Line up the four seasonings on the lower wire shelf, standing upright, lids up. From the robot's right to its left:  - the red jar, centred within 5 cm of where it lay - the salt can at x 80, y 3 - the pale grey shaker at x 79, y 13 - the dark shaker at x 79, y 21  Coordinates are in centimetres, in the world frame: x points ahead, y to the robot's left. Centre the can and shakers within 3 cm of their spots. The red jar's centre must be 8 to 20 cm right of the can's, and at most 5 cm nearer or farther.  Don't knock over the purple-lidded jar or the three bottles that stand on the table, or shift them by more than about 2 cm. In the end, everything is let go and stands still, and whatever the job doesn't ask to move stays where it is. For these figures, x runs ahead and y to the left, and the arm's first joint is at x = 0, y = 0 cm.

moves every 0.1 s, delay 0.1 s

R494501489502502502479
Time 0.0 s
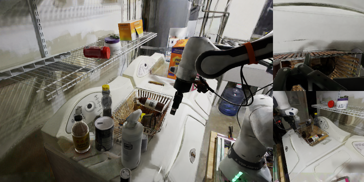C531 R550622404481597486466481408088e663522359

R488503479503503503479
R481504467505505505482
R477504459506506507492
R477504456507507508500
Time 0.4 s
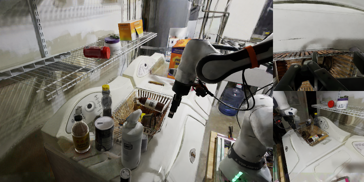C531 R545624397479597491464484408067e663523358

R478503456507507509500
R479503458507508509500
R479503459507508509500
R479503460508509509500
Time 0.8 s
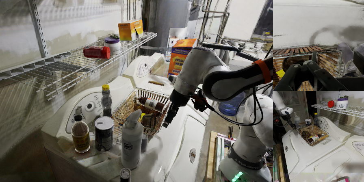C531 R538625384472596500459488409067e664524356

R478503460508509509500
R478504460508509509500
R477505460508509509500
R476507460508509508500
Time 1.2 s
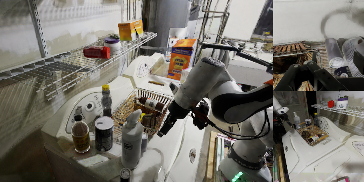C531 R532626373465593510454492412067e664524352

R474507462507509507500
R472507465507508506500
R469505466506507505500
R467505465505506504500
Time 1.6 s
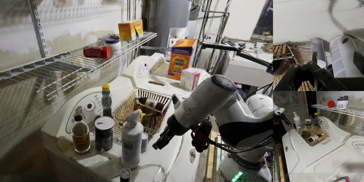C531 R526629359459588522447496416067e659524344

R466505463505506503500
R466505462504505503500e463499473
R466504461504505503500
R466504462503505503500
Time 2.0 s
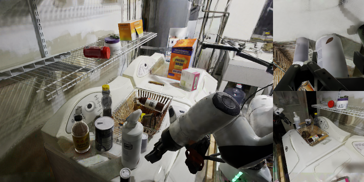C531 R518630348457586528442498418067e651525337

R467503463503504503500
R475502474502503501500
R478502477502503500500
R481502481502503500500
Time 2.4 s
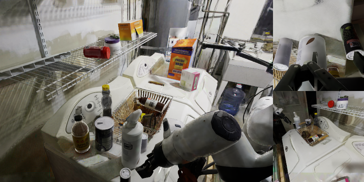C531 R511632338455583531440498420067e644526330

R482502481502503500500
R485501483502503499500
R489500489502502499500
R490500491502502499500
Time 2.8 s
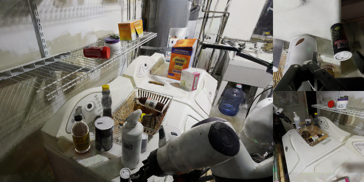C531 R507632333454583533439498421067e640527327

R492500493
R492501493502502499500
R492500492502502499500
R492500492502502499500
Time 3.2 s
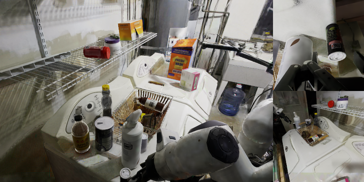C531 R505633330454582534439498421067e638528326

R492500492502502499500
R493499495
R495499498
R496498500
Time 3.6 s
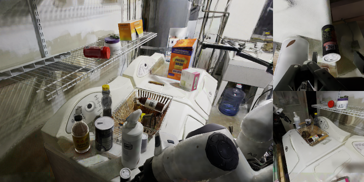C531 R504633328454582534438498421067e637528325

R497499501
R497499501
R498499501
R498499500
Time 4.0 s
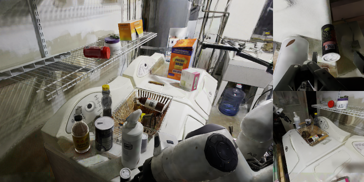C531 R504633328455582535438499422067e636528324

R498499500
hold
hold
hold
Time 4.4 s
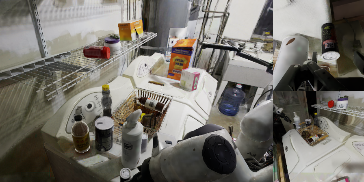C531 R503633328455582536437500422067e635528324

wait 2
R496509505
R490517511
R485524515
R481527515
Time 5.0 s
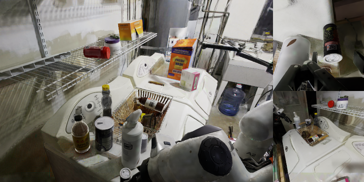C531 R502637331457582538437502423067e632529323

R481526513
R482524509
R487515504
R492508500
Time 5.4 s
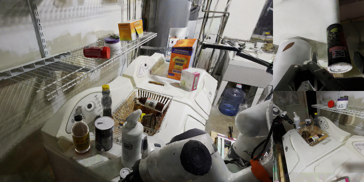C531 R497644336457582538436502423067e625530321

R495502497
R497500496
R497499497499498502460
R497499498499499502460
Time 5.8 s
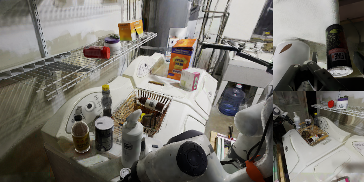C531 R497645335457582537437501423064e623531321

R498500500499499502460
R500501501499500501460
R501501502500500501460
R502502502500500500460
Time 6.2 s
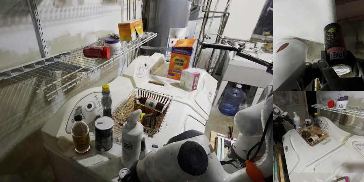C531 R496644334455582536437500422040e623531321

R502502502500500500460
R502502502500500500460
R502502502
R503502502
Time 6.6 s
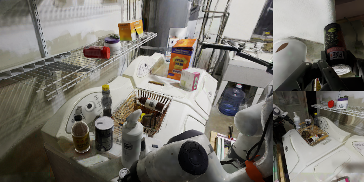C531 R495644334455582536437499422040e623531321

R503502502
R503502502
R500488500
R497474499
R491452498
R486435496
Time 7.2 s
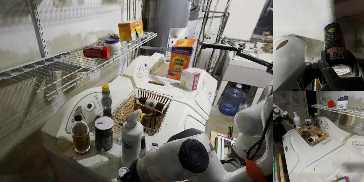C531 R494640335454581536437498422040e624530322

R482425497500498497490
R479421500500497497490
R477422507500495496490
R477424512500495496490
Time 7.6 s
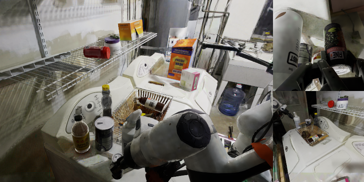C531 R487618336452580536438498422040e627526327

R476426516500494496490e496487525
R475428519500493496490
R474430522500492496490
R473431525500492496490
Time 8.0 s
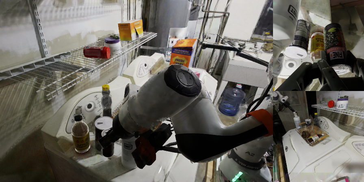C531 R479598344451580534441498419040e626523334

R471435529500492497490
R468437533500492497490
R468445534500492497490
R469451533499493496490
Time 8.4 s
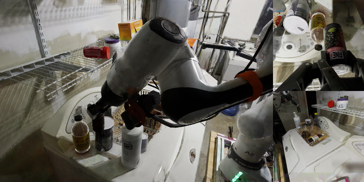C531 R470581355449580532446499416040e621520342

R471459529499493496490
R473464525499494497490
R474467523498494497490
R477470520499495497490
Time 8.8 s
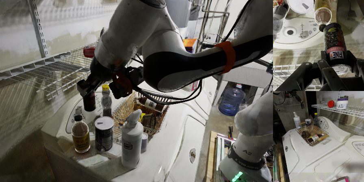C531 R461572366449580530449500414040e613518353

R483474514498496498490
R483473517498496498490
R482475521500496498490
R479478524502496497490
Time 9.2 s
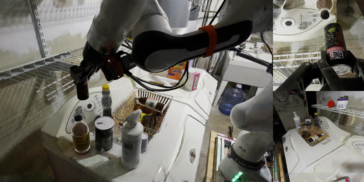C531 R454565373447581524453496412040e607519360

R476482526504497497490
R473485527505498496490
R471488526505498496490
R469489526505498496490
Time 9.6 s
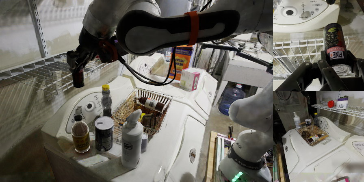C531 R448560384446581523454495411040e600522357

R467490525504497496490
R466492525504497496490
R464493525503496496490
R463499524503496497490
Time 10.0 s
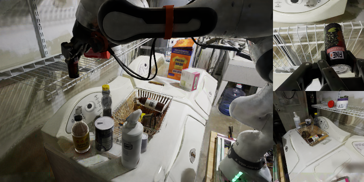C531 R440557395447581524455497411040e589527355

R463503521503496497490
R470505511503496497490
R473512504502496497490
R477515498502496497490
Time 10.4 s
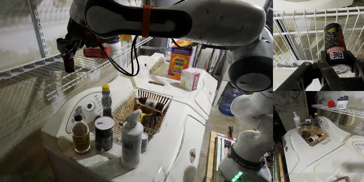C531 R432558405447581525455498411040e579534357

R479516495501496497490
R482515495501496497490
R486510493501496498490
R489509491500496498490
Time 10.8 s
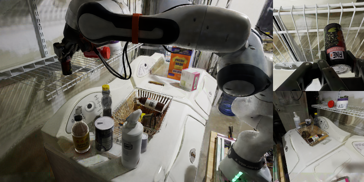C531 R429563407448581526455499411040e575537358

R491508489500496498490
R491508489500496498490
R491509489500496499490
R491510490500496499490
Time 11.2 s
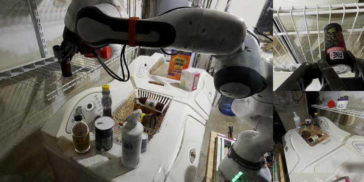C531 R428565407449582526454500411040e574538358

R491511490500496499490
R491509490500496499490
R491506490500495500490
R492505489500495500490
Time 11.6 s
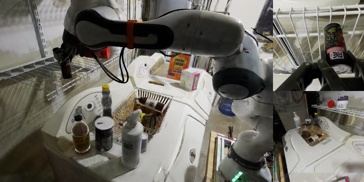C531 R428567407449582526454500411040e573539358

R492505489500496500490
R493505489500496500490
R493505489500496500490
R494505490500497499490
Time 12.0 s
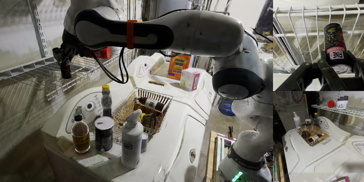C531 R427567407448582525456500410040e573539358

R495505492
R497505494
R499505497
R501505500
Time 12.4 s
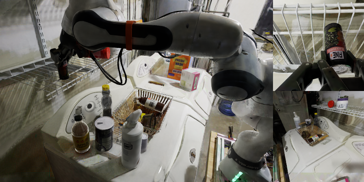C531 R425567405447581524458500409040e572540358

R502505501
R503505501
R503505501
R503505501499500498524
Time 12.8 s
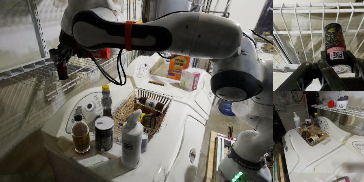C531 R425567404447581524458500409040e572540358

R503505501499500498524
R503505502500500498524
R503502502500500499517
R503496502500500500507
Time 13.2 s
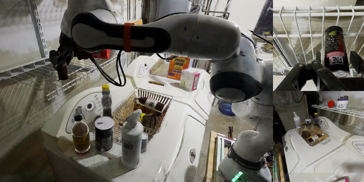C531 R425570404449582524458501409064e571541358

R503493502
R503492502
R503492501
R503493500
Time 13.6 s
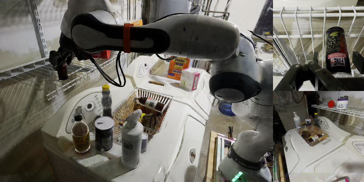C531 R425569405448582524458500409063e571541358

R502496499
R502499499
R501501499
R507489494
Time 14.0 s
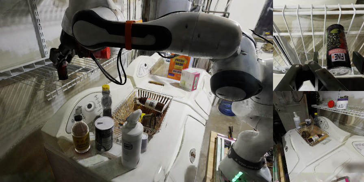C531 R426568405448582524458500409063e572540358

R514476490501500501500
R526468488501499501487
R537467488502498499487
R547478490501497497490
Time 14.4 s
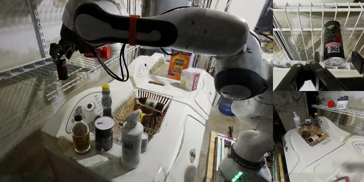C531 R428561403446581525459501409056e575537357

R553488492501496495500
R555500493500495495500
R555509493500495494500
R554517492499494495500e561466516
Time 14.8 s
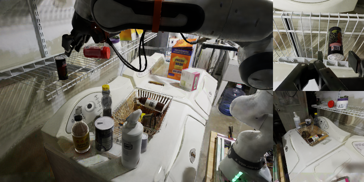C531 R444553402450582526462506408050e590527356

R551522490499495497500
R544522489498496499500
R531527486496496500500
R528534482493494500500
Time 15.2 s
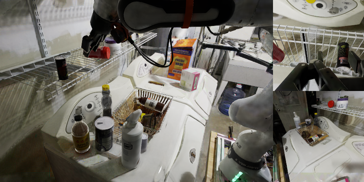C531 R459553403453583531463513408050e605520365

R529538481492493501500
R535532481493493502500
R539524480494494503500
R541521481496495502500
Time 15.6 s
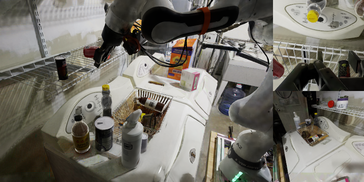C531 R469564402454585526467510406050e617518387

R542523481497496502500
R543525482499497502500
R543527483500497502500
R543528484
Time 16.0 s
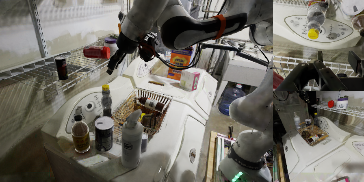C531 R481571400454586523469509405050e629521399

R543528485500498501500e539516531
R542528485e539517529
R541528484500498501500
R541529484500497502500
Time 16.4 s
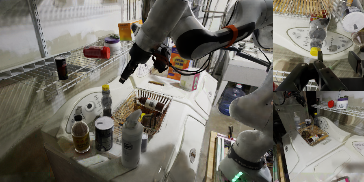C531 R493579398455587523470509405050e639525406

R540530484500497502500
R540531484501497502500
R538532483501498502500
R536533482501498502500
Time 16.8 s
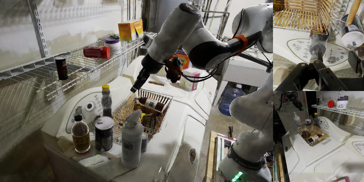C531 R504588396456587522472510404050e648529411

R533534481501497502500
R531535480501497502500
R527536478501497502500
R524537477501497503500
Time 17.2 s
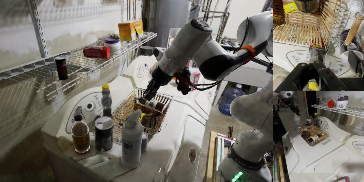C531 R515599393458588522474511404050e655533413

R520539475501496503500
R516541473501496503500
R511542472501496502500
R507541472501496502500
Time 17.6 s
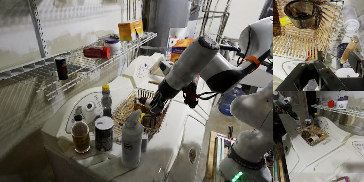C531 R521610387458588522477513403050e658535414

R502531478500497502500e490495499
R497529480500497502500e485491497
R494527480500497502500
R492526479500497501500
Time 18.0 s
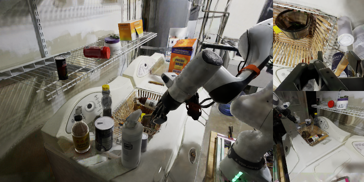C531 R523618384458588521479513403050e657534414

R492524479
R492518483
R492516484
R492514485
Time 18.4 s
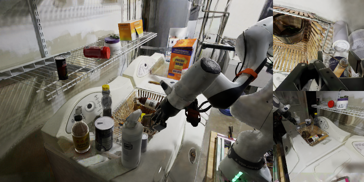C531 R523623381459589521480514403050e653532413

R492514485500498502500
R493515485500497502500
R493515484500497502500e483493498
R494515484499497502500e483494498
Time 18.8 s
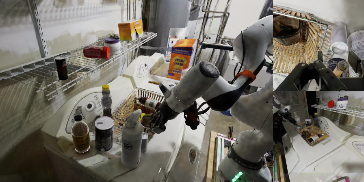C531 R522626380459589522481515403050e651530412

R494513484
R495510486
R495507488
R496506488
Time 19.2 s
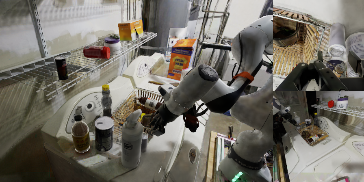C531 R522627379459589521482515403050e649530412

R496506488
R496506488
R497506491
R498504494
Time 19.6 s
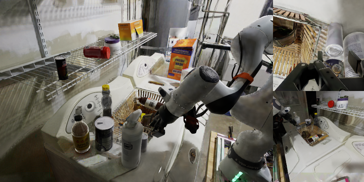C531 R521628377457588520483514402050e648529412

R498502497
hold
hold
R499498501
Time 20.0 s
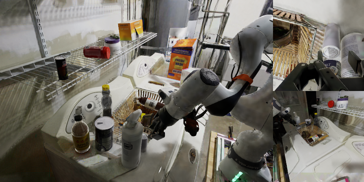C531 R521629376457588520483514402050e647529411

R499498501
R499498501
R499498501
R499498501
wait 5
R498507502
R494514504500500499500
